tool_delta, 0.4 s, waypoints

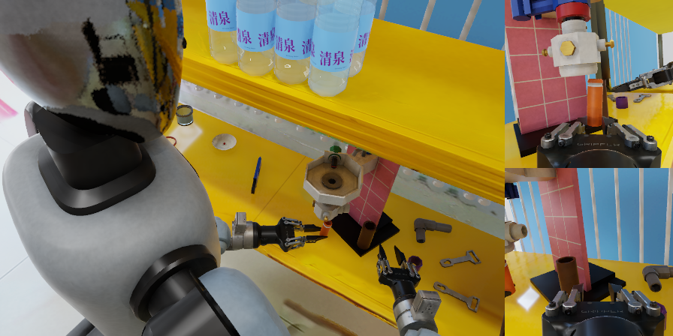R 348 857 555, 4 23 97, 99 11 -7, 37. L 190 872 612, 100 3 5, 5 12 -99, 21. Camera 924, 0 71 70, 100 0 0

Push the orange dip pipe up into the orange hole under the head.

R510593540484478498504 L500486498504504486490
